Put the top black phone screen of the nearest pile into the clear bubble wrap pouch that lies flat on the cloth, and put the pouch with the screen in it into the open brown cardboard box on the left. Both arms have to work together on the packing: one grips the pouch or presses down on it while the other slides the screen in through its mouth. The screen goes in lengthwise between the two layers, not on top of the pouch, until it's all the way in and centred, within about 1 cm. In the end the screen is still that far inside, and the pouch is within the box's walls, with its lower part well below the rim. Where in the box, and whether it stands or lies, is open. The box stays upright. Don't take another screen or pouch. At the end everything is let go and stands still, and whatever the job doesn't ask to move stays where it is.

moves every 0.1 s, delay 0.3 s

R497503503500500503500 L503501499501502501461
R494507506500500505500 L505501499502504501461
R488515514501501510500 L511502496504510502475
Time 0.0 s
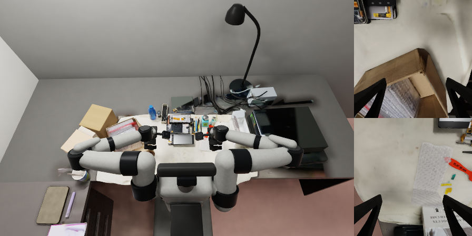C559 R549770371500600499498501600089e605682321 L460768372500600501502501400089e405682318

R483522518500501515500 L516502495506514504500e508492506
R478525520499500518500e498517509 L523502494507517503500e510490510
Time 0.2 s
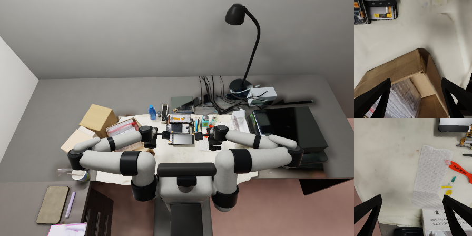C559 R547770372496600499497501600089e605684321 L460769372499600502500502400055e405682318

R476527519499500519500e497520511 L522499500509517504500
R475525522500500519500 L518500502509517505500
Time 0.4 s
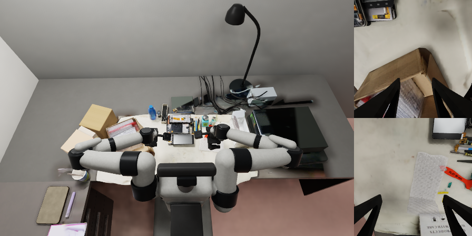C559 R545773375489599499497501600089e606685322 L462770371497600505493505400048e406682319

R473524522500500520500 L519502497508517504500
R476525518500500518500 L519503496508517504500
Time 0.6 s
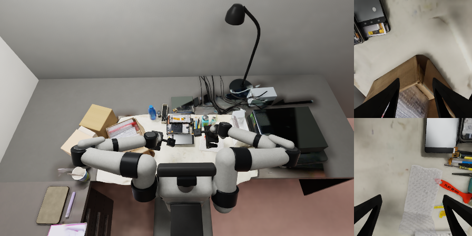C559 R540778379476597498497501600089e606689323 L467771369495599509480508402049e408680321

R477524516500501517500 L520502497508517504500e515492516
R480519514499501514500 L520501497507516504500e517491518
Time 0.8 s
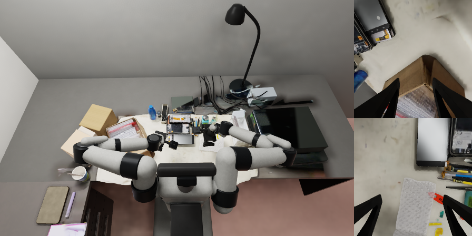C559 R535782384462593498496500600089e605694325 L470771369493598516469513406049e410680323

R484516511499500511500 L518500499507515504500
R489510507500500507500 L515500500507512503500
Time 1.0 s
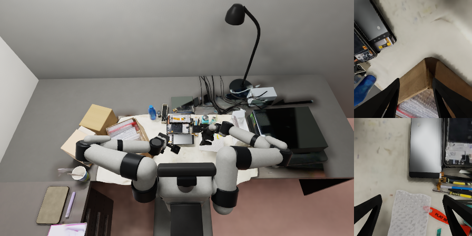C559 R531786388451587498496500600089e604701327 L474772367493597522457517411049e412679325

R493507503499500505500 L511501499505509502500
R496504501 L507500501504505502500
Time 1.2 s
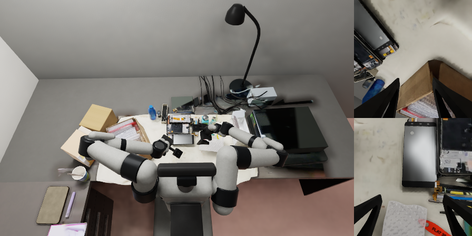C559 R527789391443582499497499600089e603706328 L478772366493596527447519417049e415678329

R499503501 L503500503503503501500
R499502499 L501500502
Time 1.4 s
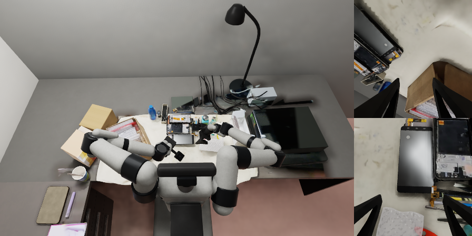C559 R525791392439579499497499600089e602709329 L482773365494595531439521424049e418677332

R499502499 L499500502e503495502
R499502499 Le503495502
